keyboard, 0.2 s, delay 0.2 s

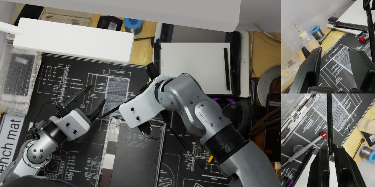R 10 723 206, -36 90 25, -49 -41 77, 6. L -98 733 202, 65 19 73, 61 44 -66, 36. Camera 819, 0 96 27, 100 0 0

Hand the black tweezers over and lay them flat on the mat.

R> a2 r2 w1 i1 q1 l1 x6 L> d2 r2 s8 x1
